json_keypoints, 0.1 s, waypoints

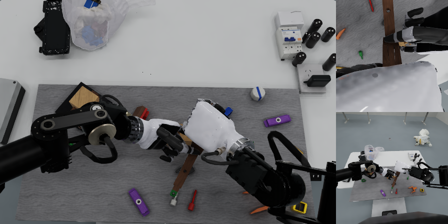R 387 -76 251, 15 6 -99, 48 87 13, 38, tips -56 110 186, -62 171 204, -63 120 151, -83 124 141, -103 129 132. L 354 -60 223, -30 -95 -1, 56 -17 -81, 31, tips 36 113 188, 39 180 198, 43 127 147, 64 131 139, 85 135 132. Camera 150 3 977, 36 1 -93, 2 -100 0
{"right": {"points": [368.8, -83.0, 369.1, 373.5, -101.2, 247.1, 401.2, -51.1, 254.3], "thumb": [-56.1, 109.8, 186.4], "index": [-62.4, 170.9, 203.9], "middle": [-63.1, 119.8, 150.6], "ring": [-83.2, 124.3, 140.7], "little": [-103.4, 129.4, 131.8]}, "left": {"points": [389.5, 54.5, 224.2, 368.2, -64.4, 202.4, 339.4, -55.8, 243.7], "thumb": [35.8, 112.5, 187.8], "index": [38.5, 179.9, 198.4], "middle": [43.0, 126.7, 146.7], "ring": [64.4, 131.4, 139.5], "little": [85.5, 135.1, 132.4]}}

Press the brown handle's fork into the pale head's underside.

{"right": {"points": [368.0, -82.1, 366.5, 379.6, -84.4, 246.7, 389.0, -66.9, 249.0], "index": [-62.4, 170.8, 203.9]}, "left": {"points": [389.4, 56.7, 221.3, 370.3, -62.4, 196.1, 338.5, -53.7, 241.6], "thumb": [35.8, 112.8, 187.8], "index": [38.5, 179.5, 198.4]}}
